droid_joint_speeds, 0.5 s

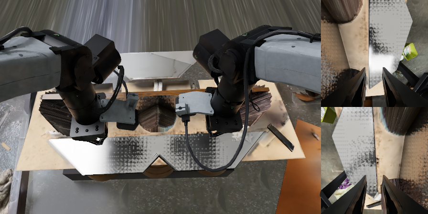R joints 30 108 76 -60 -5 -58, 280 -132 52, -8 6 -99, 100 -4 -8, 35. L joints -30 106 74 -62 4 55, 268 139 54, -9 -3 -100, -99 -9 9, 37. Camera 58 6 547, 49 -2 -87, -3 -100 1

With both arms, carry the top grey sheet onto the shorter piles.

[0.02, 0.04, 0.03, -0.01, 0.01, -0.02, 0.64, -0.02, 0.04, 0.02, 0.00, 0.00, 0.03, 0.63]
